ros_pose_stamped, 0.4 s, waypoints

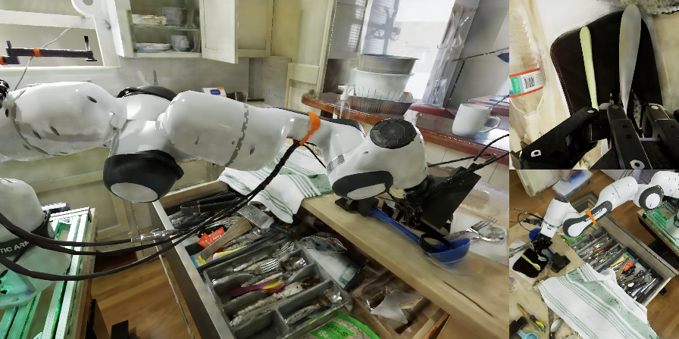R 893 -302 36, 67 9 -74, -73 -8 -68, 17. Camera 273 -598 417, 40 80 -45, 90 -43 4
pose: {position: {x: 0.8935, y: -0.3017, z: 0.0364}, orientation: {x: -0.695, y: 0.621, z: -0.234, w: 0.277}}
gripper: {position: 0.0168}

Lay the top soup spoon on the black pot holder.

pose: {position: {x: 0.8978, y: -0.2931, z: 0.0377}, orientation: {x: -0.705, y: 0.612, z: -0.235, w: 0.269}}
gripper: {position: 0.0279}
